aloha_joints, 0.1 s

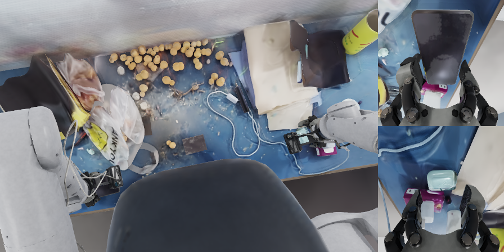R joints 53 -26 -99 -107 -64 -29 13, 259 -449 47, 0 0 -100, 99 12 0, 74. L joints 150 89 -75 -128 1 18 16, 194 324 56, 2 0 -100, -99 -11 -2, 65. Camera 184 -1 1009, 18 -3 -98, -16 -99 0
[2.622, 1.550, -1.304, -2.236, 0.009, 0.312, 0.275, 0.54, 0.931, -0.457, -1.720, -1.873, -1.110, -0.510, 0.226, 0.62]

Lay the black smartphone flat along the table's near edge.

[2.695, 1.550, -1.326, -2.207, -0.004, 0.350, 0.259, 0.45, 0.931, -0.457, -1.720, -1.873, -1.110, -0.510, 0.226, 0.62]
